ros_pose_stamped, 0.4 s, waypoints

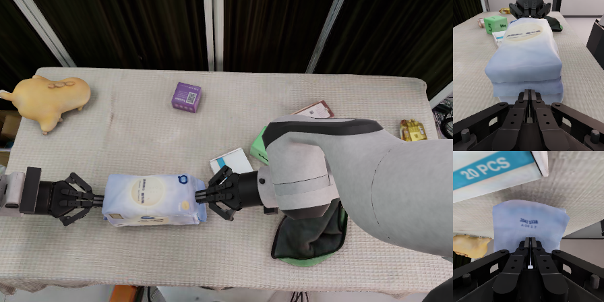R 383 64 79, -10 88 -46, -99 -12 0, 1. L 355 302 54, 11 -90 -43, -99 -12 -1, 1. Camera 204 0 843, 36 2 -93, 9 -100 1
right_pose: {position: {x: 0.3828, y: 0.0642, z: 0.0789}, orientation: {x: -0.640, y: 0.568, z: 0.387, w: 0.344}}
right_gripper: {position: 0.0013}
left_pose: {position: {x: 0.3548, y: 0.3018, z: 0.0545}, orientation: {x: 0.631, y: -0.562, z: 0.402, w: 0.352}}
left_gripper: {position: 0.0014}

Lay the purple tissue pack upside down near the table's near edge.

right_pose: {position: {x: 0.3819, y: 0.0741, z: 0.0929}, orientation: {x: -0.626, y: 0.579, z: 0.408, w: 0.326}}
right_gripper: {position: 0.0005}
left_pose: {position: {x: 0.3557, y: 0.2918, z: 0.0685}, orientation: {x: 0.640, y: -0.547, z: 0.387, w: 0.376}}
left_gripper: {position: 0.0002}
